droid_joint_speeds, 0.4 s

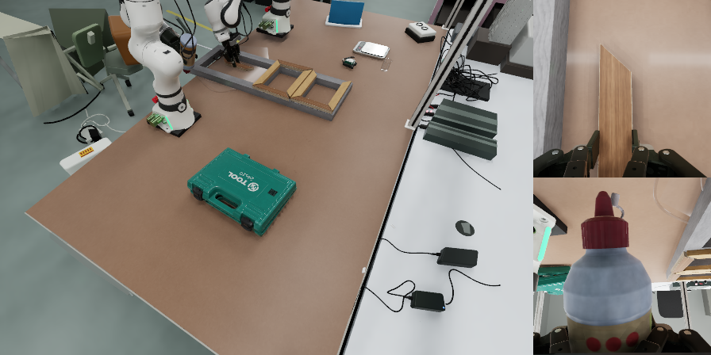R joints 80 8 58 -143 -31 81 -12, -70 -276 202, 91 -10 -41, 11 99 0, 68. L joints -65 33 -34 -128 59 136 -145, -54 52 23, 31 1 -95, 3 -100 0, 37. Camera 876 -1126 869, -31 51 -80, 86 51 -1

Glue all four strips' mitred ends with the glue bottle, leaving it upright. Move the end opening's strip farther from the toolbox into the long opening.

[0.00, 0.00, 0.00, 0.00, 0.00, 0.00, 0.00, 0.67, 0.00, 0.01, 0.00, 0.01, -0.01, -0.01, 0.01, 0.33]
